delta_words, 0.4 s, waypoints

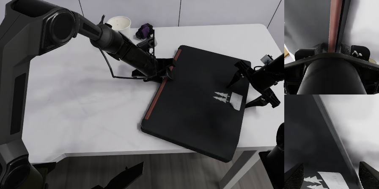R 289 565 436, -43 90 10, 60 36 -71, 73. L 65 567 515, 63 77 13, -77 59 25, 38. Camera 593, -2 79 62, 100 2 0

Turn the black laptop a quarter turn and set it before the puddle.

R left 15 down 1 away 1 tipnear 1 tipleft 2 open 1 L right 25 down 1 near 24 tipnear 2 cw 4 tipright 1 close 1
